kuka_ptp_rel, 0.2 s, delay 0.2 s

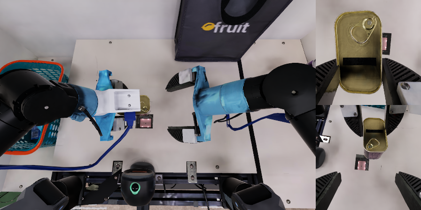R joints 17 78 -64 38 66 92, 239 -60 356, 9 61 -78, 99 4 15, 96. L joints -36 82 -68 -9 62 58, 253 72 322, 20 -32 -93, -98 -4 -19, 55. Camera 141 -25 731, 28 1 -96, 1 -100 -1

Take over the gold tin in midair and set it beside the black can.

R: PTP_REL {A1 -0.12, A2 0.45, A3 -0.23, A4 0.29, A5 0.29, A6 0.27}
L: PTP_REL {A1 -0.93, A2 0.11, A3 -0.21, A4 0.41, A5 0.08, A6 -0.37}
L: GRIP(14.4)
